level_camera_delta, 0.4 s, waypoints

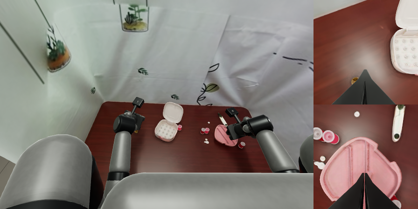R 370 630 400, -12 91 40, 95 0 30, 1. L -90 592 455, 31 76 57, 88 -1 -47, 0. Base. Camera 697, 0 72 69, 100 0 0

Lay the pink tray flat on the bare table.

R505521499499500501499 L500500500 B500500500
